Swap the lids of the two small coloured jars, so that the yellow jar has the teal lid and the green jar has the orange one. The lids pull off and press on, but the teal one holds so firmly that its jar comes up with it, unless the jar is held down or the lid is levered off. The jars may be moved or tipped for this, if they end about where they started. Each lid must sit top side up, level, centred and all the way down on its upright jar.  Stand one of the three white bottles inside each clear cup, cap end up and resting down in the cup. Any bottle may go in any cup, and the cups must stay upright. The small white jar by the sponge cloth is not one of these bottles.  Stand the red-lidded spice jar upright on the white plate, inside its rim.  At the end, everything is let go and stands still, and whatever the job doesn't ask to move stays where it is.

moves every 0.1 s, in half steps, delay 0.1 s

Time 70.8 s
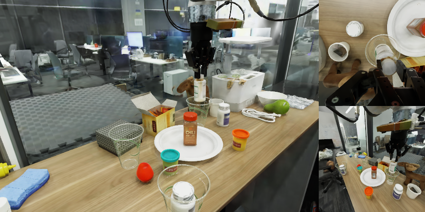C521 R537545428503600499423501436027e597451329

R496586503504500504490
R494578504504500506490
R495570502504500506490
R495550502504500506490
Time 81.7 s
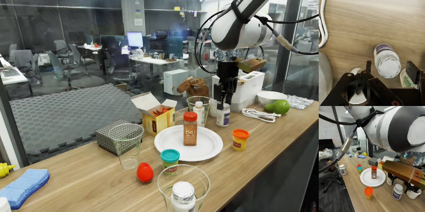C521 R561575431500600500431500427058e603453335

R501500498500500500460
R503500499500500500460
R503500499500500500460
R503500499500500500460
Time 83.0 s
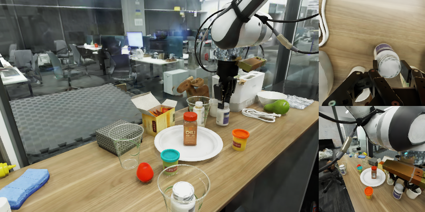C521 R561573432499600501431500427039e603452334

R494342481
R485336472
R458356450498498495490
R433380433498498495490
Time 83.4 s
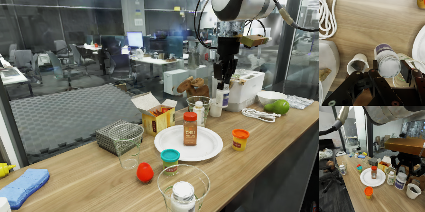C521 R559553432497600501432499427039e606446328

R421422426499498493490
R421456426499500493490
R429478433499500493490
R436490436500502491490
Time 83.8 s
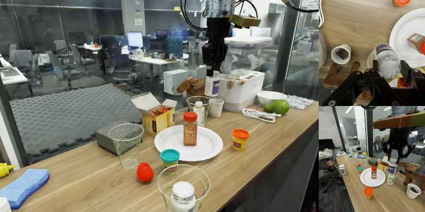C521 R545541422497600500434498425039e605442322

R439494438500502491490
R439496438500502491490
R438498437499502493490
R436500436501502494490
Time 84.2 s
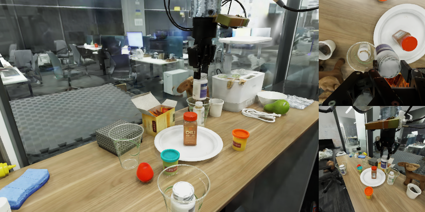C521 R533541414497600500435498424039e603442320

R437500439502502492490
R434502440502502492490
R433504442502502492490
R431504445502502492490
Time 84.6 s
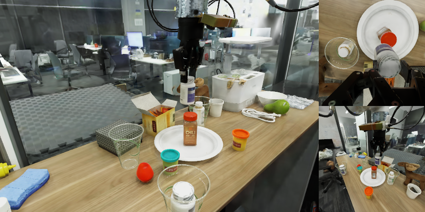C521 R521541405497600499436498423039e600442318

R429504449502502492490
R426502452504502493490
R426502452504502493490
R426502452504502493490
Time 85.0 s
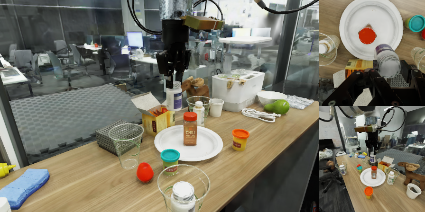C521 R510542395497600499437498422039e596443316

R425502453503502495490
R425500453502502492490
R424502455502502492490
R424502455502502492490
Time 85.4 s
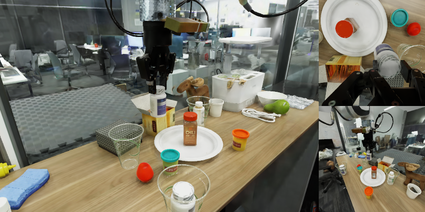C521 R498542387497600499439497421039e591445316

R428502457504502493490
R447502471504502493490
R455500478504502493490
R464498482504502493490
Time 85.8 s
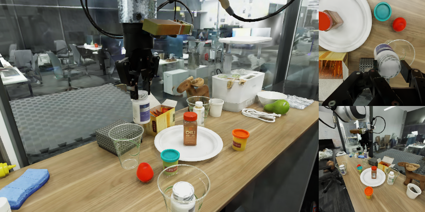C521 R487543379497600499440497420039e586448315

R468498484504504493490
R471498486504504493490
R476498486504504493490
R480498490504504493490
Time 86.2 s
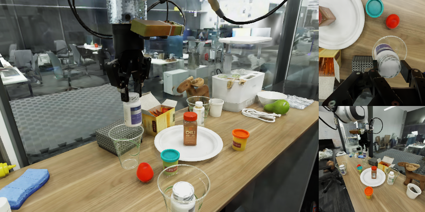C521 R482543376497600499440497420039e584450315

R484498492504504493490
R486498493504504493490
R487498491504504493490
R488498492504504491490
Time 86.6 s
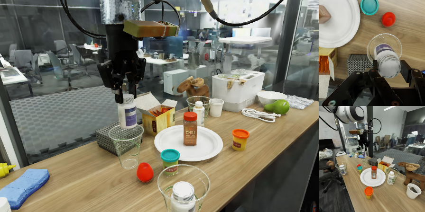C521 R479544375497600499440497420039e582451315

R492498494504504491490
R496498498504504493490
R500498500504504493490
R503498504504504493490
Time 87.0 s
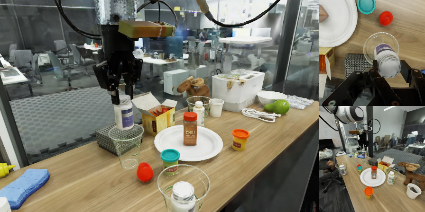C521 R477544373497600499441497420039e581452315

R505498503504504493490
R505498503504504493490
R505496503504504493490
R505496503504504493490
R505496503504504493490
R505498503504504493490
R505498503504504493490
R504498502503504495490
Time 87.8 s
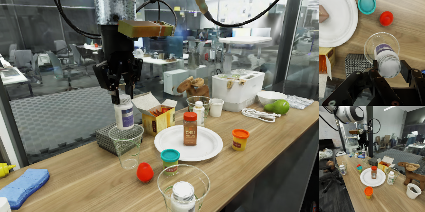C521 R477544374498600499440498420039e581453315

R502498501503502495490
R503498499503502495490
R503518499503502495490
R501538498
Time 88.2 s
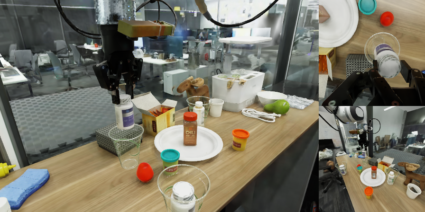C521 R477544374498600499440498420039e581453315

R501566498
R500588500
R498578504
R499578502506502501490
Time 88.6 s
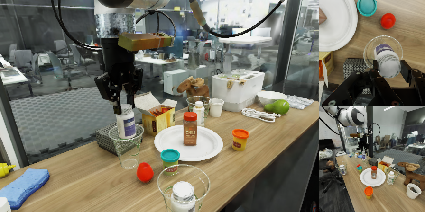C521 R478552373501600498440498420039e579455317

R499570502506504501490
R501564503506504501490
R501546503506502501490
R503540504506502501490
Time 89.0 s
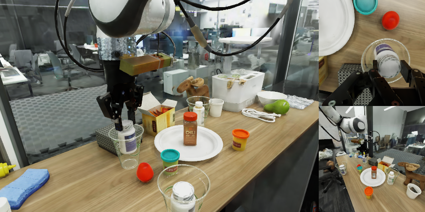C521 R477563373500600497440498420039e576459318

R503534504506502501490
R503532504506502501490
R503530504506502501490
R504528504507502499490
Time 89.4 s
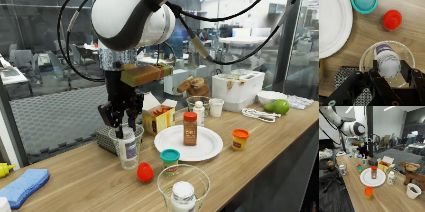C521 R477568373500600497440498420039e575460319

R504524504507502499490
R504524504507502499490
R503522504506502501490
R503520504506502501490
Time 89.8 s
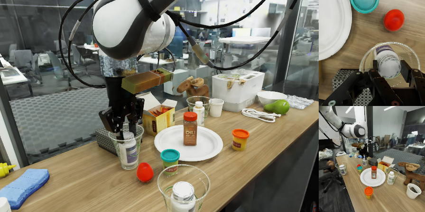C521 R477571373500600498440498420039e574462319

R503514504506502501490
R503508504506502501490
R504504504506502501490
R504502504506502501490
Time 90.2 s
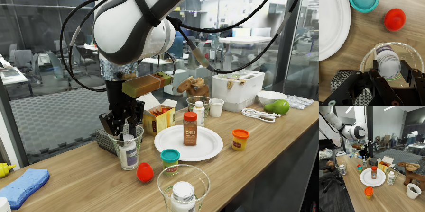C521 R477573373500600498440498420039e574462320

R504504504504502500490
R504504504505502498490
R504504504505502498490
R504504504505502498490
R504504504505502498490
R504504504505502498490
R504502502
R504502502
R505502503
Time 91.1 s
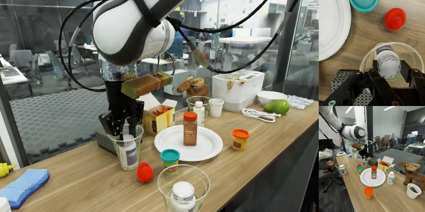C521 R477573373501600499440500420039e574462319

R504502504
R504502504
R505502503
R504502502
R504502502
R504502502502502501514
R504502502502502501508
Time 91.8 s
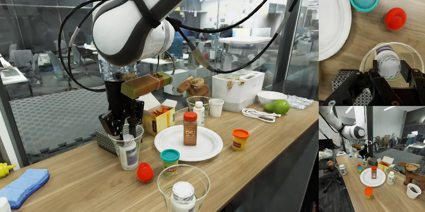C521 R477573373501600499440500420039e574462319

R504502502502502501508
R504502502
hold
hold
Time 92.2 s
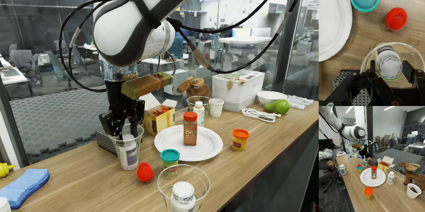C521 R477573374501600500439500421047e574462319

hold
hold
hold
hold
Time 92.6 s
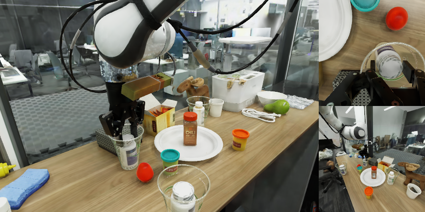C521 R477574374501600500439500421047e574462319

R503496499
R504470497
R505444498
R538424504
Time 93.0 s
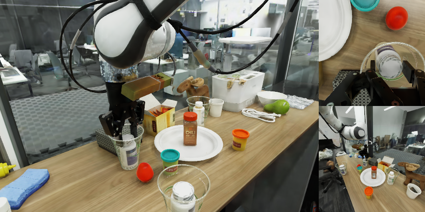C521 R477573374500600500439500421047e574461319

R574414508498504499500
R606436508497506496500
R622460507496506496500
R622482503493506496500
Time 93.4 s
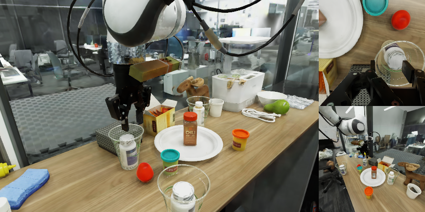C521 R484563377499600503437502423047e580455317

R616496500495504497500
R607500500495504502500
R603500500
R600498501496502504500
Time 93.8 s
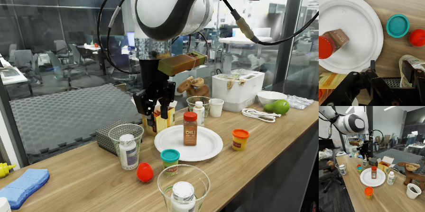C521 R500563380502600502433503426047e588447315

R600494501496502504500
R597492502496504504500
R597492504496504504500
R595492503496504504500
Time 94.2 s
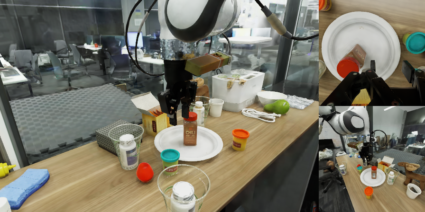C521 R516564382503600502430503428047e595442313

R592492504497502505500
R591492506497502505500
R591492506497502505500
R590492507497504505500
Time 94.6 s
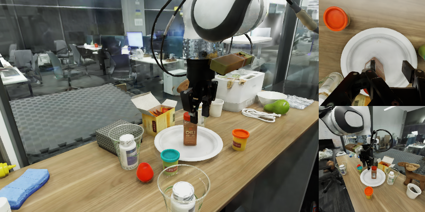C521 R531564385503600502428503431047e602438311

R590492507497504505500
R589492509497504505500
R581490507497502505500
R558490505497500505500
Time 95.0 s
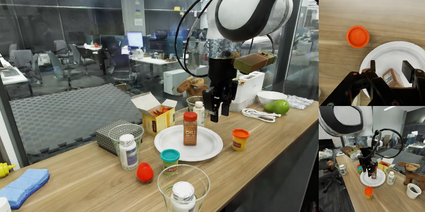C521 R545565387503600501425503434047e607436309

R545488505497500505500
R536488505499500506500
R533490505499500506500
R529490505499498506500
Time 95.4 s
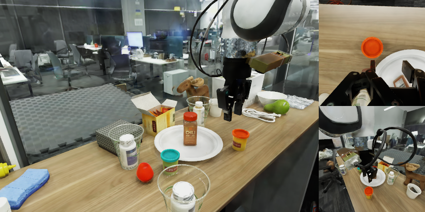C521 R554565388503600501424503435047e611434307

R524490505499498506500
R517488506499498506500
R513488506
R513488506
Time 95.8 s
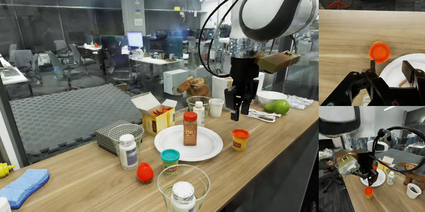C521 R559565388503600501423503436047e613433307

R512488508
R510488507
R504488506
R497488505
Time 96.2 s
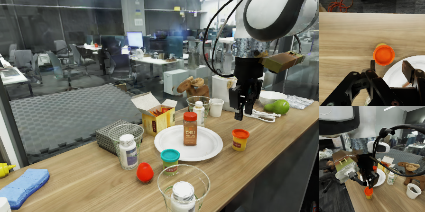C521 R562565389503600501423503436047e614433306

R494488504
R493488505
R494490504
R496492504
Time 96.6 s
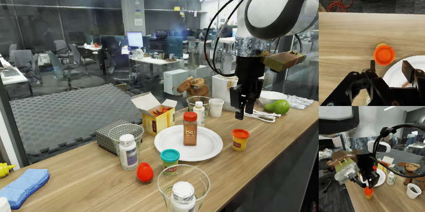C521 R562565389502600501423502436047e614433306

R494494504
R494494504
R494494504
R494494504
R494494504
R496494503
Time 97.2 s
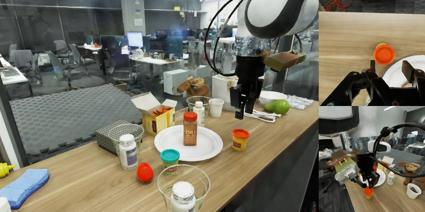C521 R562564389502600501423502436047e615433306

R496494503
R496496503
R496498500
R496498500
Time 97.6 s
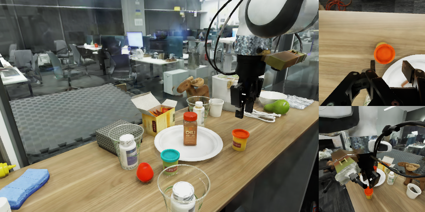C521 R562564389501600501424501435047e615433306

R496498500
R496498500
R496498500
R496498500
R496498500
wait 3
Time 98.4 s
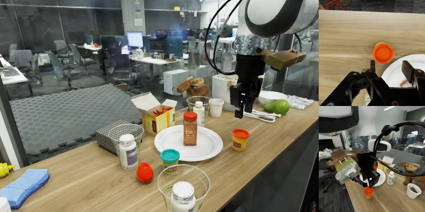C521 R562564389500600501424501435047e615433306

R501516503498502499516
R501532503498502499516
R499554502498502499514
R498568504
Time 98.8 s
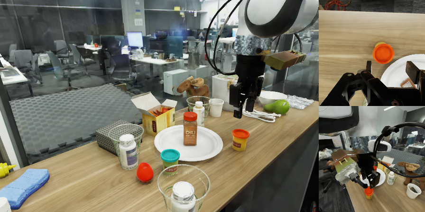C521 R562564389500600500423500436061e614433306

R498572504
R499558502
R501550503
R499542502
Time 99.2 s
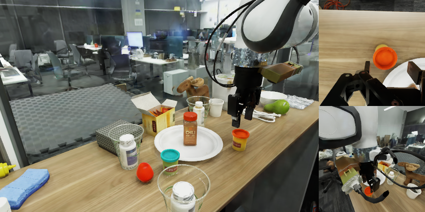C521 R562572389501600500423500436064e611435310

R499538502
R499536502
R500536500
R502534501
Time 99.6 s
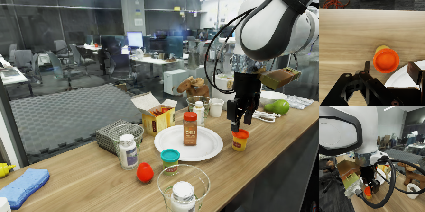C521 R561575389500600500423500436064e610436312

R502534501
R502532501
R500526500
R500520500
